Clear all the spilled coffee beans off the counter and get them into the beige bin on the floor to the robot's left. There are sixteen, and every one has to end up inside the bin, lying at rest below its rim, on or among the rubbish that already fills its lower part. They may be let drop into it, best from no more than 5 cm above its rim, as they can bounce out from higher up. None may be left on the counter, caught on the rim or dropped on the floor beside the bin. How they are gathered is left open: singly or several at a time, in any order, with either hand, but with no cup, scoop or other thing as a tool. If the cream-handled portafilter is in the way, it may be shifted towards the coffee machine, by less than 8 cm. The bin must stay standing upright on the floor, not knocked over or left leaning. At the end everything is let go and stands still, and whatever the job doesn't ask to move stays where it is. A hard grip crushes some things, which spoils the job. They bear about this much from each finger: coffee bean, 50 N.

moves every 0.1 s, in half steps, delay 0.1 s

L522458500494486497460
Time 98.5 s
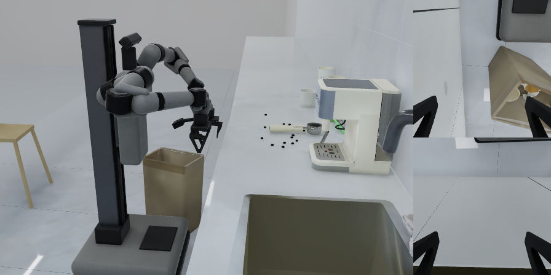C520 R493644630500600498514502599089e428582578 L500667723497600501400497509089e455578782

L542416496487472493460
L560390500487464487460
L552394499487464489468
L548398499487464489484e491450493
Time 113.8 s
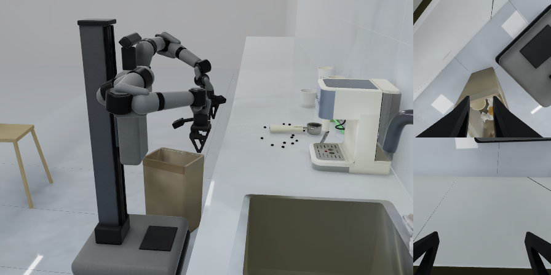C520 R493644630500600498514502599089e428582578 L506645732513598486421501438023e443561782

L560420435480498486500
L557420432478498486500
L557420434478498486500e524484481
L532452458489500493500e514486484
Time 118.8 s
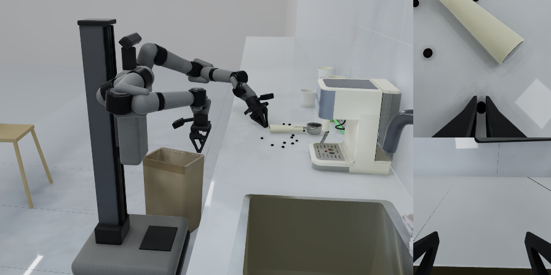C520 R493644630500600498514502599089e428582578 L563636674543574448422500437009e483589756

L445406552
L462442544
L493480525
L502494504
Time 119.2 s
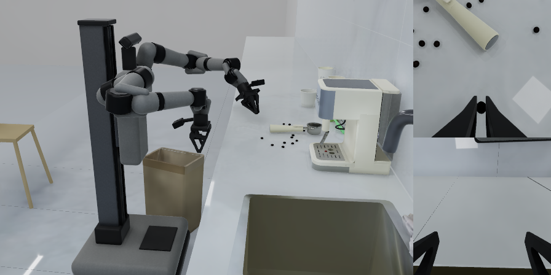C520 R493644630500600498514502599089e428582578 L554623680543573447422500437009e478582764

L500496502
hold
hold
hold
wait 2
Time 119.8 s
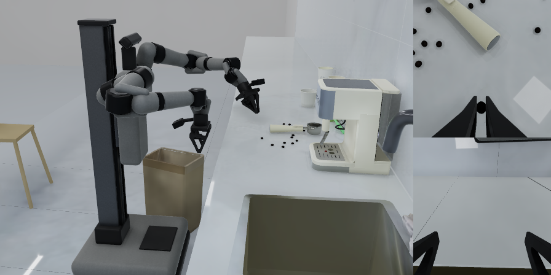C520 R493644630500600498514502599089e428582578 L555623680543573448422501437009e477581765

L477502508508506503500e493484507
L413514533527524511500e468446523
L331532576547540525500e430402544
L280530626558540536500e393378553
L267522657557526542500e368382550
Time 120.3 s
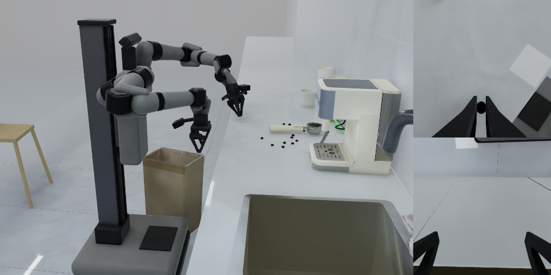C520 R493644630500600498514502599089e428582578 L530629690522589459412501453009e469571769

L290508641545512542500e371410538
L361496589525502528500e408446522
L445490536509500509500e459478508
L491494507
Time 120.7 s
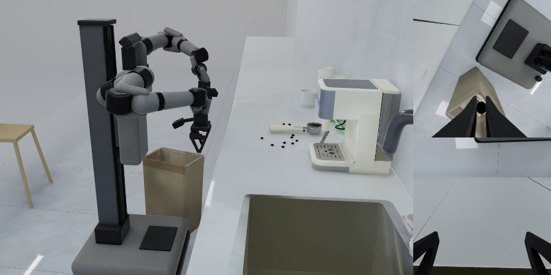C520 R493644630500600498514502599089e428582578 L495632713496599483409489460009e449556776

hold
hold
hold
hold
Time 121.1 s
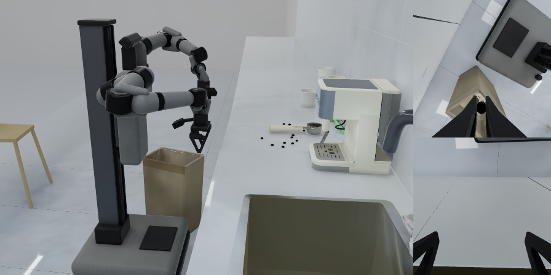C520 R493644630500600498514502599089e428582578 L494631713496599484409490460009e448555776

L505520510502498502500e506506499
L520574542509490505500e522526502
L527652590521484508500e541554504
L507730640534482515500e553582505
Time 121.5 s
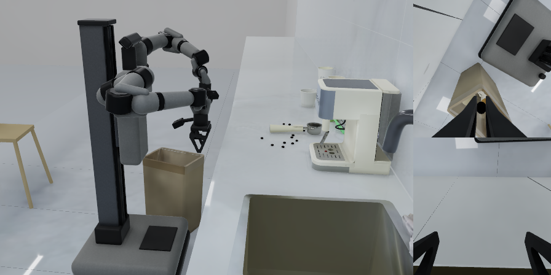C520 R493644630500600498514502599089e428582578 L497639719496599489410492456009e450558776

L452770672544490519500e553602503
L451670610528498513500e530568503
L418660615530508515500e522572502
L397672648539522512500e522586498
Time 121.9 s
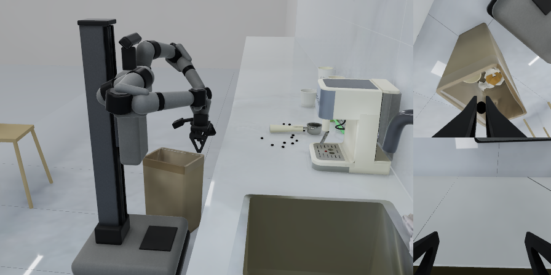C520 R493644630500600498514502599089e428582578 L490681747486598513414494450009e458575777

L392640624532514517500e514572501
L371610596522518522500e504566502
L426582584519528506500e506556495
L415572587519524510500e502552498
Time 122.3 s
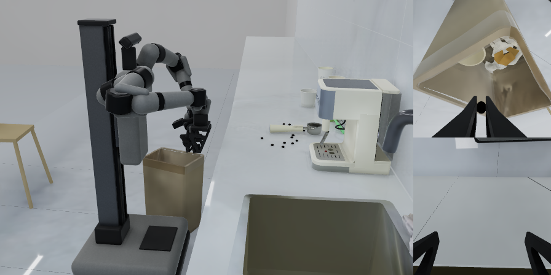C520 R493644630500600498514502599089e428582578 L473706770483592536407497462009e460586777

L431536535507508511500e496528500
L498510500
L522500496499502494500
L506502501
